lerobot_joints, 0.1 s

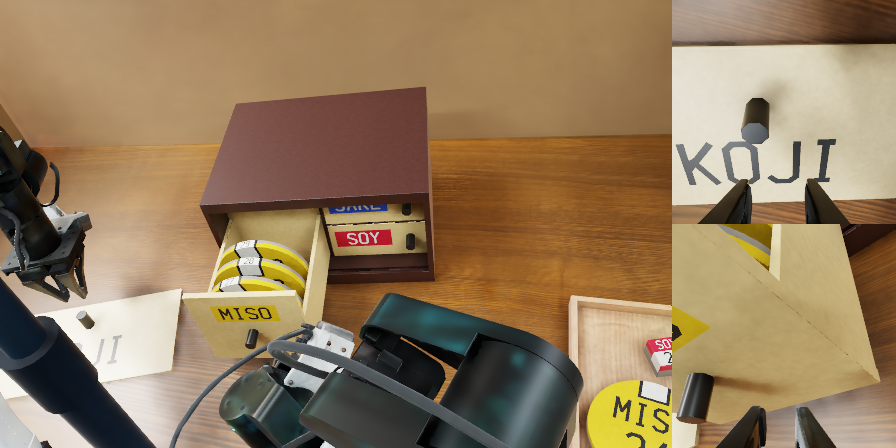R joints 67 95 21 45 38 62, 231 34 80, 83 41 -38, 7 -76 -65, 13. L joints 24 113 88 -73 0 10, 311 386 86, -12 -7 -99, 28 -96 4, 23. Camera -116 -201 700, 66 24 -71, 18 -97 -16
{"right_j1.pos": 67.2, "right_j2.pos": 95.3, "right_j3.pos": 20.9, "right_j4.pos": 45.4, "right_j5.pos": 37.8, "right_j6.pos": 62.2, "right_grip.pos": 14, "left_j1.pos": 24.2, "left_j2.pos": 113.0, "left_j3.pos": 88.1, "left_j4.pos": -73.1, "left_j5.pos": 0.4, "left_j6.pos": 9.6, "left_grip.pos": 24}

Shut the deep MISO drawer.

{"right_j1.pos": 67.2, "right_j2.pos": 95.3, "right_j3.pos": 20.9, "right_j4.pos": 45.4, "right_j5.pos": 37.8, "right_j6.pos": 62.2, "right_grip.pos": 13, "left_j1.pos": 25.1, "left_j2.pos": 115.3, "left_j3.pos": 87.3, "left_j4.pos": -71.3, "left_j5.pos": -1.5, "left_j6.pos": 10.6, "left_grip.pos": 24}
